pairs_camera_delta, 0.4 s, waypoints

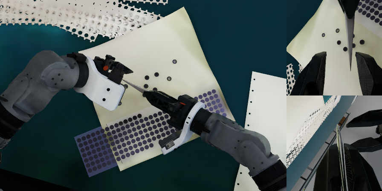R 13 -3 750, -82 -44 36, -43 8 -90, 5. L -34 -30 742, 69 4 72, -39 86 33, 29. Camera 858, 1 -19 -98

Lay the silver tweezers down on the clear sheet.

R: position x=+1 y=+46 z=+6 rotation rx=-7.7 ry=-2.4 rz=+12.6 grip=-5 | L: position x=-12 y=+12 z=+3 rotation rx=-5.4 ry=+3.6 rz=-5.3 grip=+5
